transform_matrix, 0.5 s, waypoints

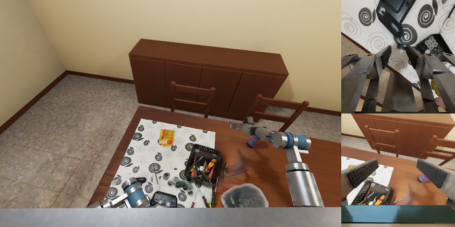R 636 -396 304, 75 0 -66, 1 -100 1, 93. L 260 151 53, 0 1 -100, 50 -87 -1, 38. Base. Camera 54 -1 1040, 66 -1 -75, 0 -100 0
right matrix: 0.664 0.006 0.748 0.636 0.010 -1.000 -0.001 -0.396 0.748 0.008 -0.664 0.304; gripper: 0.093
left matrix: 0.867 0.498 0.000 0.260 0.498 -0.867 0.006 0.151 0.003 -0.005 -1.000 0.053; gripper: 0.038
base: 0.000 0.000 0.000

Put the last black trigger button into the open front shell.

right matrix: 0.663 0.006 0.748 0.636 0.009 -1.000 0.000 -0.396 0.748 0.007 -0.663 0.304
left matrix: 0.893 0.449 0.009 0.261 0.449 -0.893 -0.002 0.143 0.007 0.005 -1.000 0.020; gripper: 0.040
